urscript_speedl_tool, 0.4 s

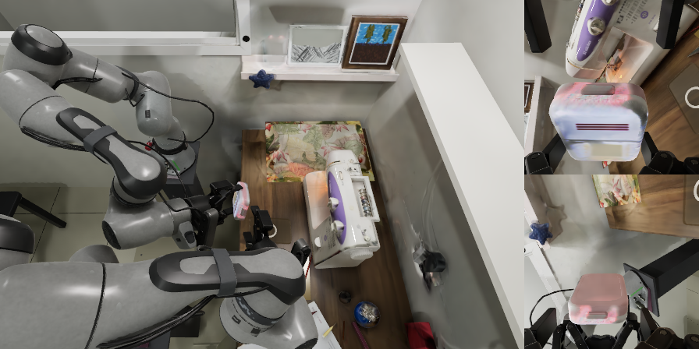R -32 732 280, -29 42 86, -25 83 -50, 88. L -74 761 358, 73 49 48, -25 84 -48, 80. Camera 1064, 0 86 50, 100 0 0

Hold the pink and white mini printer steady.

speedl(in_tool([0.001, 0.000, -0.001, 0.00, 0.00, 0.00]), a=5) # right
rq_move(1) # right
speedl(in_tool([0.001, 0.000, -0.001, 0.00, 0.00, 0.00]), a=5) # left
rq_move(139) # left
